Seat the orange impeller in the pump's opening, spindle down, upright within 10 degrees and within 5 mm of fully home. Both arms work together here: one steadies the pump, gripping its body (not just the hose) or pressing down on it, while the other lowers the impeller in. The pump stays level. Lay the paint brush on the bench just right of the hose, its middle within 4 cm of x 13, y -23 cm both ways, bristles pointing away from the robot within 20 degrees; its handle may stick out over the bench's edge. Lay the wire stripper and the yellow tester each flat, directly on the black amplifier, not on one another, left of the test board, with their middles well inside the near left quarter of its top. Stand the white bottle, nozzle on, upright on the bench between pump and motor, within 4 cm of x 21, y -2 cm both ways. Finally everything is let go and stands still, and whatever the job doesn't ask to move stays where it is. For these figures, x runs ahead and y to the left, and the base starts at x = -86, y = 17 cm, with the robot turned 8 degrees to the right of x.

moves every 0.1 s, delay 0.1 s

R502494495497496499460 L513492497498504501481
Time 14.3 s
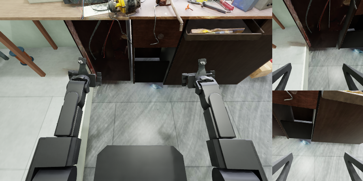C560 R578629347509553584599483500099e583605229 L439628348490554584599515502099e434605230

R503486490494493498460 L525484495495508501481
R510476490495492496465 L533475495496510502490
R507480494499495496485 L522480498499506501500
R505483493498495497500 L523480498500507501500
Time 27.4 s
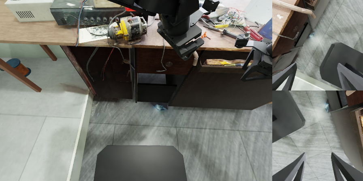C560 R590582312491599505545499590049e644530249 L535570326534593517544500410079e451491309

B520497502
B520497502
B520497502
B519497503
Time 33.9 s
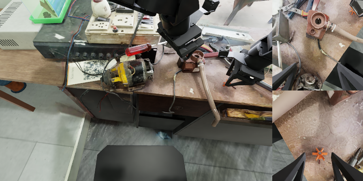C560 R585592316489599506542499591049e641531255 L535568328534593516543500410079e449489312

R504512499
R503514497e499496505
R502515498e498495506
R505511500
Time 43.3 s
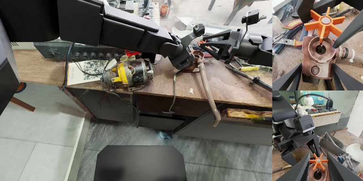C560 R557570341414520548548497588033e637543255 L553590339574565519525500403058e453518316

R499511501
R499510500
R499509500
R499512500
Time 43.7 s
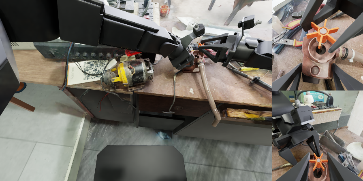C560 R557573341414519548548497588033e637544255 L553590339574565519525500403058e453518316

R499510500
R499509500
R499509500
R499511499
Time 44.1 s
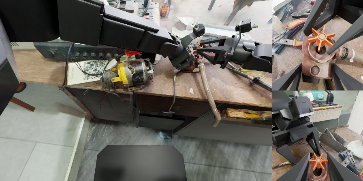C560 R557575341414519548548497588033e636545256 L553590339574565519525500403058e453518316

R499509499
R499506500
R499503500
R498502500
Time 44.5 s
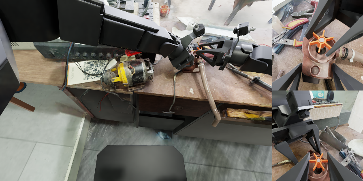C560 R557577341414520548548498588033e636546256 L553590339573565519525500403058e453518316

R499502500
R499502500
hold
hold
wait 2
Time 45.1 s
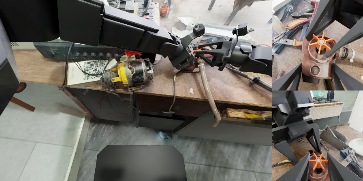C560 R557578341414520547548498588033e636546256 L553590339573565519525500403058e453518316

R499499500500500501540
R500499500500500501540
R499500499499500500530
R498500499499500500511
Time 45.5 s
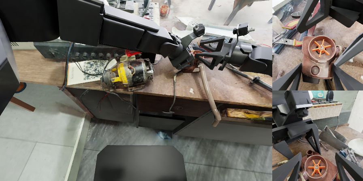C560 R557578341414520548548499587069e636546256 L553590339573565519525500403058e453518316

R498499499
R498499499
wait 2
R514490493500500499500
R528480486
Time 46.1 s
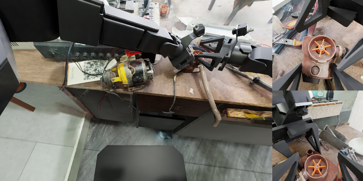C560 R557578341414520547548500588075e636545255 L553590339573565519525500403058e452518316

R537479488499498493500
R537482495498497488500
R530481509499496486500
R531486514498496483500
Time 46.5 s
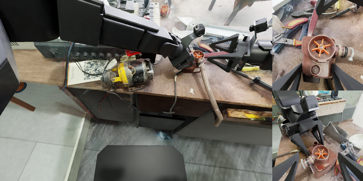C560 R565573335413530539541500591075e640538252 L553590339573565519525500403057e453518316

R533491516497496482500
R532491515496496482500
R530489517497497483500
R525490516497495484500
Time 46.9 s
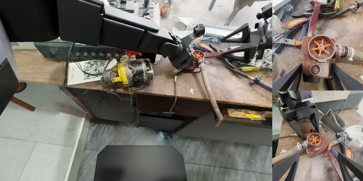C560 R576572337421555528531497595075e639531258 L553590339573565519525500403057e453518316

R522491515496494485500
R523491516496495484500
R525492516497496484500
R525493515497496484500
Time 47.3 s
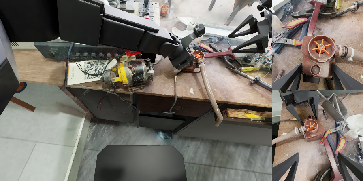C560 R584570340434574514519498598075e636525266 L553590339573565519525500403057e453518316

R523496514499496483500
R521498515502495482500
R520501513503495482500
R519502514504496483500
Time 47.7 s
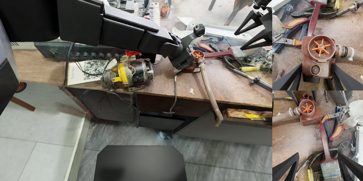C560 R592571343454589508510496599075e633519273 L553590339573565519525500403057e453518316

R517501513504495484500
R517499514505495484500
R514496516506495485500
R511494513505496489500
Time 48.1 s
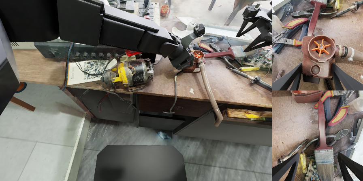C560 R600576347479598507499492600075e630519278 L553590339573565519525500403057e453518316

R509496510504497491500e496495505
R507496507503500495500e499492502
R506493505502499495500
R507495505502498494500
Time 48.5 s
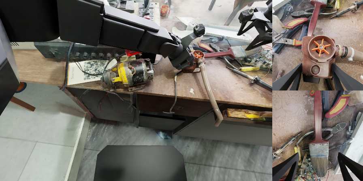C560 R603577349490599509495490599075e628519280 L553590339573565519525500403057e453518316

R507497507503497493500
R504497507503497493500
R503497506503498495500e498492502
R503500503502498496500e499488501
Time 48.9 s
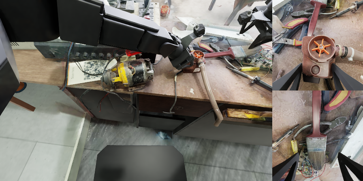C560 R606577351500599511491489599075e627519281 L553590339573565519525500403057e453518316

R502494501501498497500
R503490502
R504492502
R503493501
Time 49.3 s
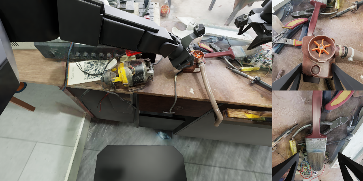C560 R606578351502599511488489599075e627517282 L553590339573565519525500403057e453518316

R503493502
R502494501
R501497501
R501498500
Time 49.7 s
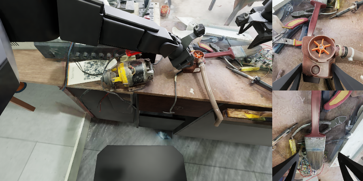C560 R606577352502599512488488599075e627517282 L553590339573565519525500403057e453518316

hold
hold
R502499500
R502499500
R502499500
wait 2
R502512499494502500500 L500500500500500500523
R502524498488504499500 L500500500500500500523
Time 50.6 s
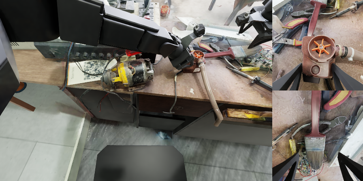C560 R606577351502599511488489599075e626517282 L553590339573565519525500403061e453518316

R500536501490505499500 L500500500500500500514
R494539503495502499500
R493530499497501502500e492507508
R493523498497501502500e493498507 L498488499
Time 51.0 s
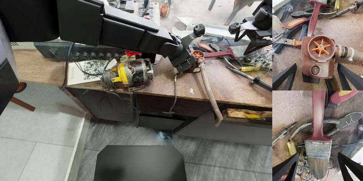C560 R606590351501600501493499600075e623520286 L553590339573565519525500403079e452517316

R502513501499499497500 L496480498
R496510503 L496479497
R492507501e494493506 L497478500
R491507500e493490507 L498483499
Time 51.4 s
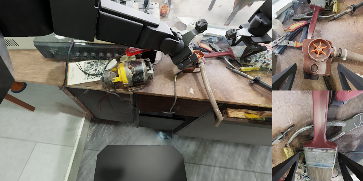C560 R608592351503600502493498600075e622519287 L552585338573566519525500403079e451515316

R497503499498498498500 L500483498
R496499502 L500485498
R495501501 L499487499
R495502501e494490506 L499488499
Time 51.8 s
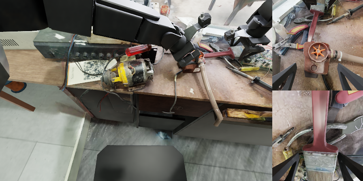C560 R608593351504600501493499600075e621517288 L552581337573566519525500403079e450512316

R494502501e493487507 L499488499
R498498501 L499488500
R495500501 L499489499
R497501500 L499492500
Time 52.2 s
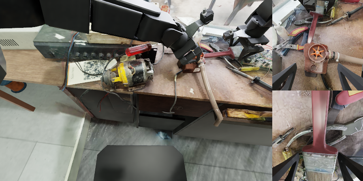C560 R607593351505600500492500600075e620514289 L552578337573566518525500403079e449510316

R497501500e497493502 L499495500
Re497493502 L499496500
R502499500 L499496500
L498496500
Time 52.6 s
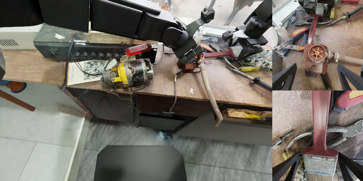C560 R607594351504600500492500600075e619513290 L552577337573566518525500403079e449510316

L499497501
L499498501
hold
hold
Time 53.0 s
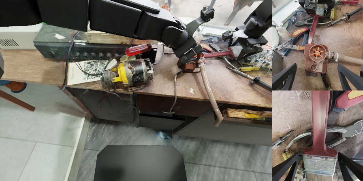C560 R607594351504600500492500600075e619513290 L552577337573565519525500403079e449509316

hold
hold
R500499500500500500492
R500499500500500500492
R500499500500500500485
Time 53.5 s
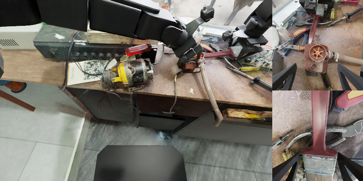C560 R607594351504600500492500600067e619513290 L551576337573565519525500403079e449509316

R500500500500500500485
R500500500500500500485
R500500500500500500485
R500500500500500500492
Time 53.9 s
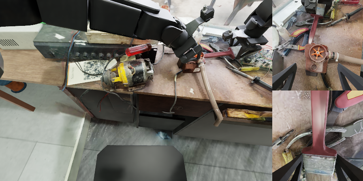C560 R607594351504600500492500600058e619513290 L551576337573565519525500403079e449509316

R500500500500500500492
R506487500500500500492 L498477495498494504500
R511475501 L496455489496488509500
R511465502501498500490 L491440482499490507500
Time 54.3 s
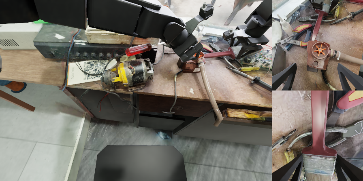C560 R607591351503600499491501600057e619512290 L549573337567571523534497406079e448506315

R508465499501496500490 L482448479500491505500
R504478495501493500490e504477493 L472470480498492504500
R501488494501490501490e503478493 L470481484498493503500
R503494490500488498490 L471484487498493502500
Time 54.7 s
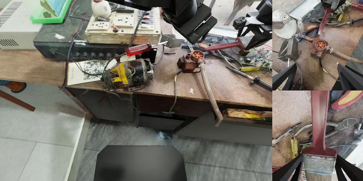C560 R607581351502600501481500598057e619505289 L540555333557576532550499413079e442491311

R500499491500493500490 L482486490500496501500
R501499490499493500490 L480489492500496501500
R501497491500491501490e499482496 L473491493499495502500
R499496491500489500490e499478495 L466487494499494502500
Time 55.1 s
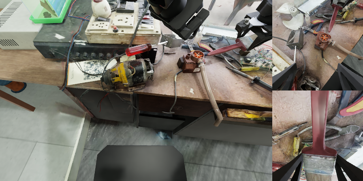C560 R605580349502600501467500595057e619500288 L530550330552578535557499418079e434487308

R504496491499493498490 L478490496500495501500
R501500492499493500490 L479493495500497500500
R499500490499491501490 L472497495499496501500
R501497490500490500490 L462494499500494501500
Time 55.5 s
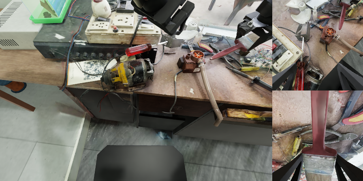C560 R603579347502600501455500589057e618495287 L519546329548579538563499423079e426483304

R501497492500493500490 L474496499500496501500
R502498491500493500490 L476499496499496501500
R501498492500490501490 L470499496499495501500
R501497490499490500490 L461497498499494501500
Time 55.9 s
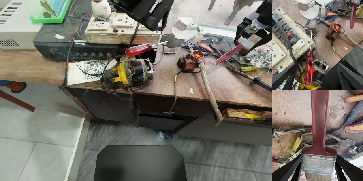C560 R601578345501600501442500582057e619492286 L508544329545579541569499427079e416482299

R502498492500494500490e509504492 L472499500499496501500
R500500492500493500490e511507491 L475503498499496501500
R495502491500491503490 L470504497500495501500
R494504488499489502490 L460503497500494501500
